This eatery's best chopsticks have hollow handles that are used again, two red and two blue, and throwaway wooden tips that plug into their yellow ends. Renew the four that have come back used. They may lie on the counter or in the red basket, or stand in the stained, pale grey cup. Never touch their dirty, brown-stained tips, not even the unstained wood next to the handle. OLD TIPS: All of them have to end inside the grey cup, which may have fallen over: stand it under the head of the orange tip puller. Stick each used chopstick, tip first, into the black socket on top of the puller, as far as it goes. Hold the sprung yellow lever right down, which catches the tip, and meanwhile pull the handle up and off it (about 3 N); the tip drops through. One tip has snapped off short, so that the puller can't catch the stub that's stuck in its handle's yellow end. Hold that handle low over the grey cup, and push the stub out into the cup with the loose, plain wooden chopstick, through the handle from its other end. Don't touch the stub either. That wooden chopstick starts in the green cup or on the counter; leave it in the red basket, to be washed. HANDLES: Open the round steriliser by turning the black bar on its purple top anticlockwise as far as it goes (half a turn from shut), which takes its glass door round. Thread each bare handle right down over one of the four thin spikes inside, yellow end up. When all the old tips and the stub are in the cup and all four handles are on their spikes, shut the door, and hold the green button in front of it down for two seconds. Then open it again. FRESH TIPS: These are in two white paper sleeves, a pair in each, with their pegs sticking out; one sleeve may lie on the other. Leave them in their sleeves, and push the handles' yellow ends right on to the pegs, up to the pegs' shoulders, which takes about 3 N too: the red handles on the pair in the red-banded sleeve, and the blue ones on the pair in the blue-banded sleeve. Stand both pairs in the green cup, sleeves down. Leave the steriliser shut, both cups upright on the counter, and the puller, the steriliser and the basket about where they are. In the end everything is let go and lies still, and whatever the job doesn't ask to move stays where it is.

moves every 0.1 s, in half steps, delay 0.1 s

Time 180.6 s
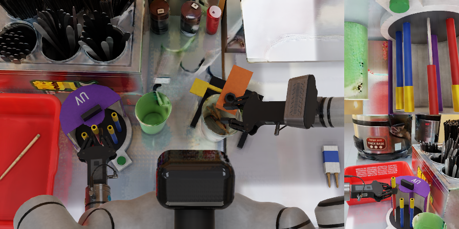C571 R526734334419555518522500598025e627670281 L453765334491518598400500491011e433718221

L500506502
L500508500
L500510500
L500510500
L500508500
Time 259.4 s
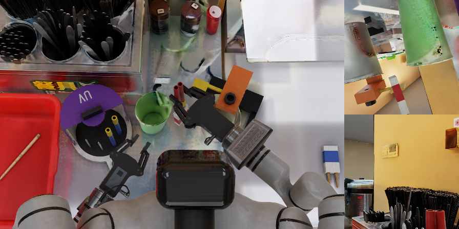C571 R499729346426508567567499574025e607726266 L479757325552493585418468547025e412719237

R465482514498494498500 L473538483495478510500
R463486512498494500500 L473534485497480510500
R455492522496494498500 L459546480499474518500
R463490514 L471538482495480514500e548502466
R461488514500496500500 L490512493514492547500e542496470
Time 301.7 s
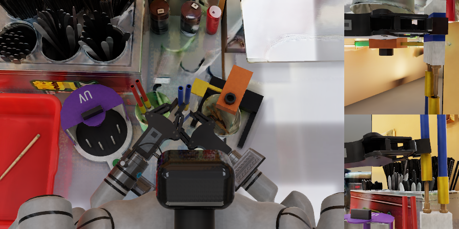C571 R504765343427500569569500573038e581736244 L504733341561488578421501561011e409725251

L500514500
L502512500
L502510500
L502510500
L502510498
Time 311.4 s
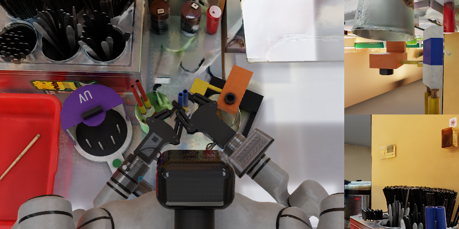C571 R502734343428503569569499572027e601728248 L504742341561488578421501561012e412727251

R502504502 L500500502500500500513
hold
R498496498
R498496498
R498496498
L479504479498502504500
L458508456496506508500
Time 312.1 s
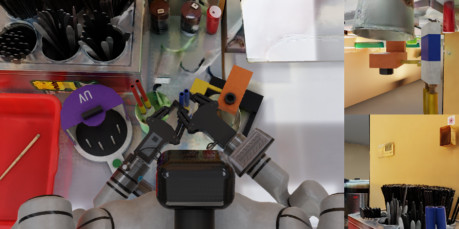C571 R503735344428504569570499572027e601728248 L503742340561488578421500562025e411726251

L449514445493506512500
L440512459489508517500
L431508472485512521500
L437508485487510521500
R496484502502496502500 L438508495487510523500e456406504
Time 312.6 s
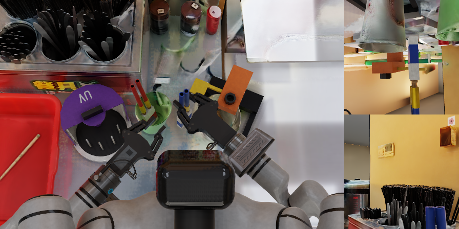C571 R503734344428504569569500572027e601728249 L490743331567502574426497567025e397708249

R492470504 L432504504485510525500e459394512
R492470506502496500500 L440504505489508523500
R480478507502494500500 L440504507485506525500
R471482513502492502500 L433500513480506529500
R476486509502494502500 L452502508487504521500
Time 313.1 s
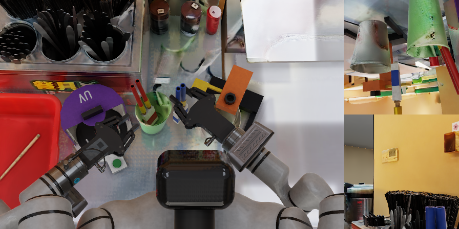C571 R500729345425502567567500575027e604728256 L474742333569524568432492573025e389683254

R473492513502496502500 L456504508485506521500
R463498516500494502500 L447500511479506525500
R453498518500494502500 L443494515478508533500
R453498520502494502500 L447496513476508533500
R471498511 L455494514476510533500
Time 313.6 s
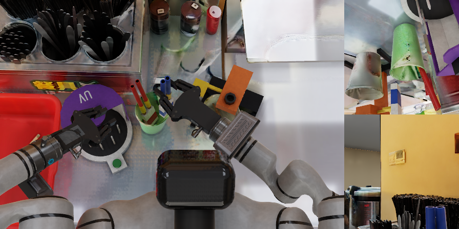C571 R491728349422501563563500578027e602731267 L462742336565549558436493577025e391656265

R490498505 L459494512478512533500
R498498502 L463494514480514533505
L469494516480516531505
L477494517480520531500
L481494515480522531500
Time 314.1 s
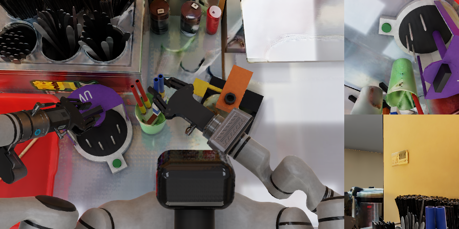C571 R489728349422500562562500578027e600732270 L454742338554575538443500582029e401639273

L485498515478522531500
L489500515480522529500
L497506512480520529500
L497510512478518529500
L501518512480516531500
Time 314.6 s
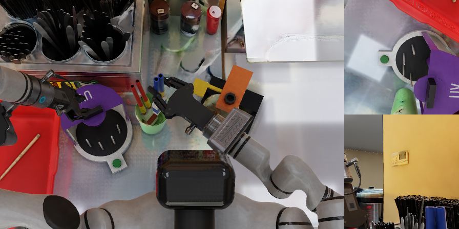C571 R489728350422500562562500578027e600732271 L449742342534593513454505589029e403642287

L503524510482512533500
L506536508486510533500
L504544508490506532500e534534578
L504536502495504522500e523534557
L502532500497502514500
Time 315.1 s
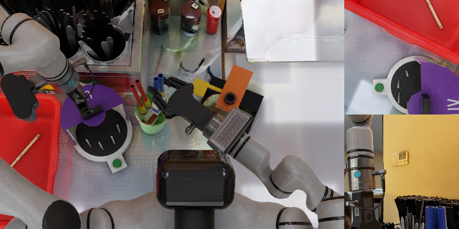C571 R489728350422500562562500578027e600732271 L450749345510599502457503590029e409647305

L496528498497500510500
L500524498498500508500
L500520498
L500516500500500504500
L498514500
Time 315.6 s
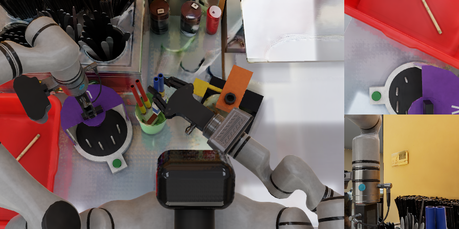C571 R489728350422500562562500578027e600732271 L449755345503600500457501590029e412651311

L500512500500500504500e501516510
L500512500e501518512
L498516496498500504500
L496512496
L498506498
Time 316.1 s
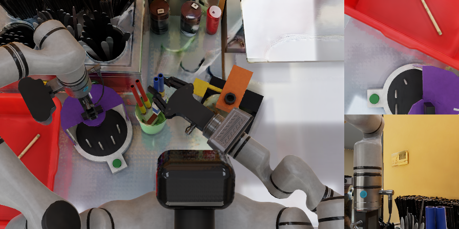C571 R489728350422500562562500578027e600732270 L450758345501600500456500590029e413654313

hold
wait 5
R498518502498504502500
R494536502494510502500
R496558502494508502500
R496566502
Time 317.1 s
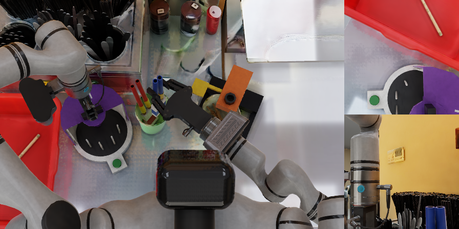C571 R488732350424500565565502576027e596735266 L449758344500600500456500590029e413654314

R502556504
R500550500 L500506500
R498560500 L502512502
R500554502 L504512502
R498540500 L502512500
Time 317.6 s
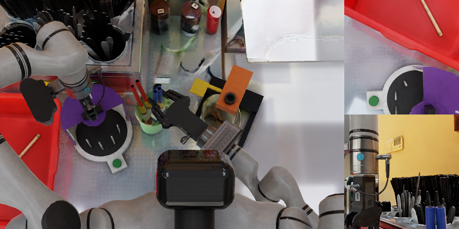C571 R487748350424501565565502576027e585738255 L450760345500600500456500590029e413655314

R498540500 L500512500
R500542502 L500512498
R500528502 L502508498
R500520502 L502506498
R500518500 L502508500
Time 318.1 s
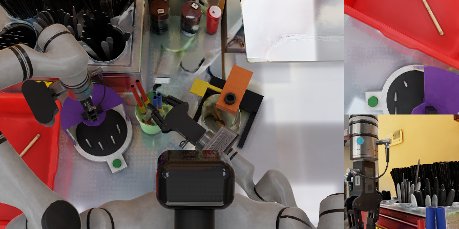C571 R487757351424501565565502576027e578740253 L450762345500600500456500590029e413656315

R500516500 L500512498
R500512500 L500512498e494516504
R500510500e506500508 L502510498e494516504
R502508500e510500509 L502508498
R500512498
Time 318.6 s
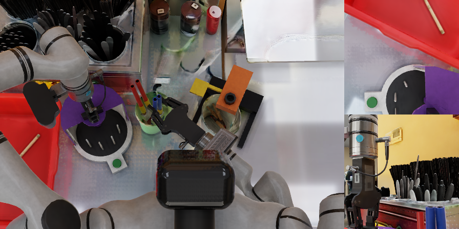C571 R487760351424500565565502576027e576740254 L450764345500600500456500590029e413658315

R500512500
R500508500
L500500500500500500470
L500498500500500500470
L500498500500500500481
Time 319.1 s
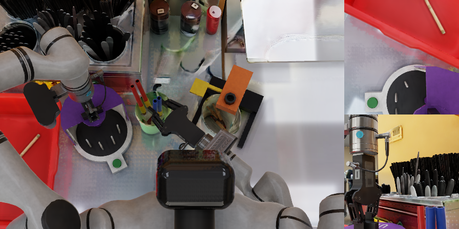C571 R487762350424501565565503576027e576740254 L450764345500600500456500590016e413658316

L500500500500500500489
L500500500500500500489
L500498500500500500489
L500498500
L500500500
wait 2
R500502500500500500519
R500502500500500500519
R500500500500500500513
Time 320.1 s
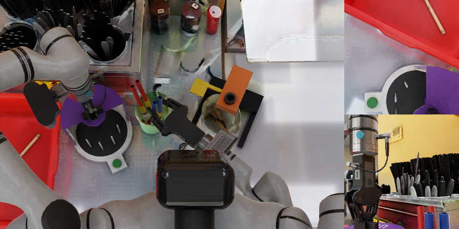C571 R487762350424500565565503576043e576740254 L450764345500600500456500590012e413658316

hold
hold
hold
hold
R523498483 L500498500500546500490
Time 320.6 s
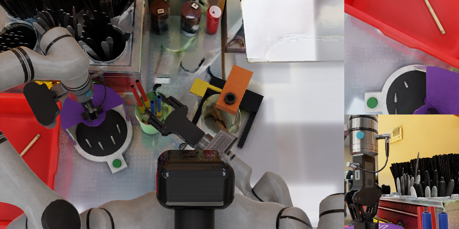C571 R487762351424500565565503576045e577740254 L450764345500600500456500590012e413659316

R544494466 L500498500500592500490
R556496455 L500500498500606500490
R556496453 L502500498500606500490
R534500470 L502500498500558500490e490520499
R529496477 L500500498500550500490e488522499
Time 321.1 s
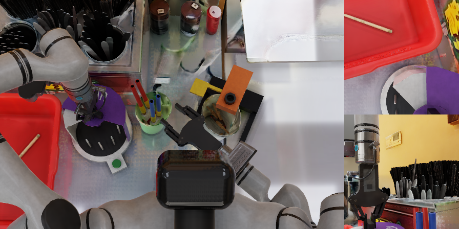C571 R497760343424500565565502576045e583736246 L450764345500600500532500595012e411660315

R533486480 L500500498498568500490
R535486480 L500500500498564500490
R523496489 L500500500500532500490
R518494493 L500500498500526500490
R518490495 L500500498500534500490
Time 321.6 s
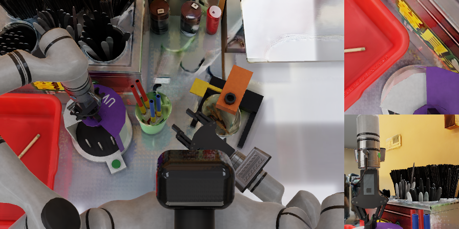C571 R504757339424500565565503576045e588732242 L450764345499600500570500571012e410664315

R518490495 L500500498500532500490
R516494495 L500500498500526500490
R514494497 L500500498500522500490
R512494497 L500500498500520500490
R510496497 L500500498498518500490e494512500
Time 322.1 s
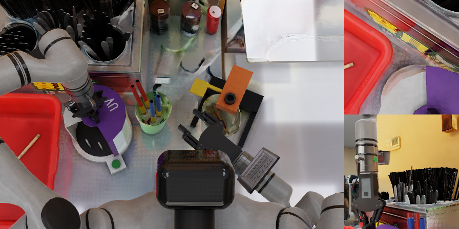C571 R507755338424500565565503576045e591730241 L450764345499600500585500552012e409664315

R510496497 L500500498498518500490e494512500
R510494497 L500500498500516500490
R508496498 L500500498500510500490
L500500498500550500490
L500500498498594500490
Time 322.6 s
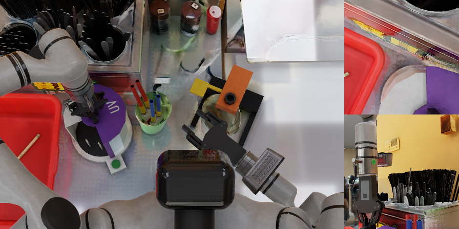C571 R509753338424500565565503576045e593729240 L450764345500600500596500527012e408666315

L500500498498606500490
L498500498500604500490
L498500498500604500490e490526497
L498500498498604500490e492530500
L500500498498586500490
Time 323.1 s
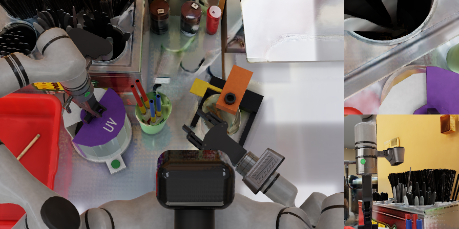C571 R510754337424500565565503576045e593729240 L450764345500600500574500433012e407669315

L500500498500568500490
L502500498500552500490
L502500500500540500490
L500500500500520500490
hold
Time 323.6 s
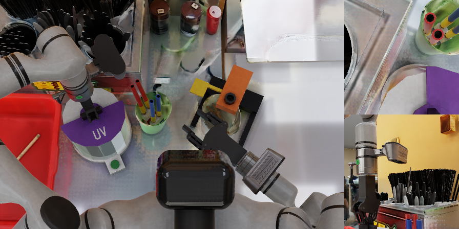C571 R510754337424500565565503576045e593729240 L450764345499600500541500409012e407671315

hold
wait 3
L500500500500500500519
L500500500500500500519
L500500500500500500516
hold
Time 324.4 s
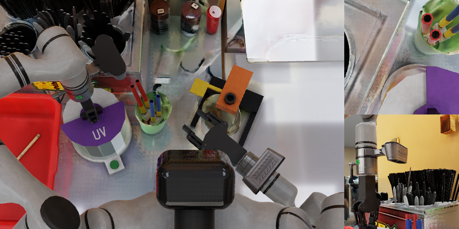C571 R510754337424500565565503576045e593729240 L450764345500600500540500408028e407671315

hold
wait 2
L496462492
L493426486
L483412475
L474416463
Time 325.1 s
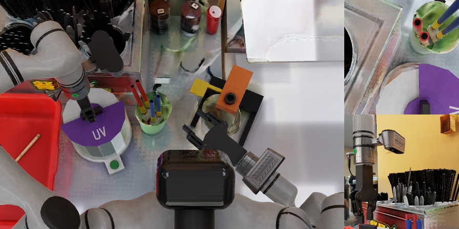C571 R510754337424500565565503576045e593729240 L449755342500600500540500408030e406666312

L479450475
L490484493
hold
hold
hold
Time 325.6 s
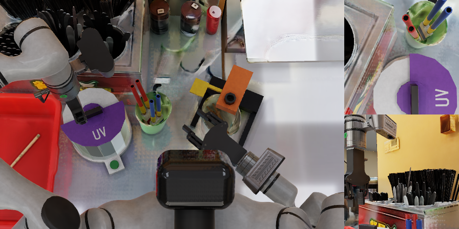C571 R510754337424500565565503576045e593729240 L446747338499600500540500408030e404660307

hold
hold
hold
hold
hold
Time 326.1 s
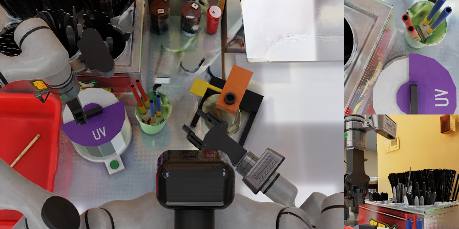C571 R510754337424500565565503576045e593729240 L446747338500600500540500408030e404660307

hold
hold
hold
hold
hold
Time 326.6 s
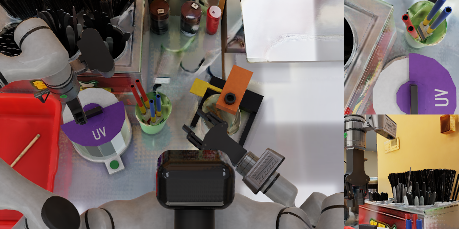C571 R510754337424500565565503576045e593729240 L446747338500600500540500408030e404660307

done
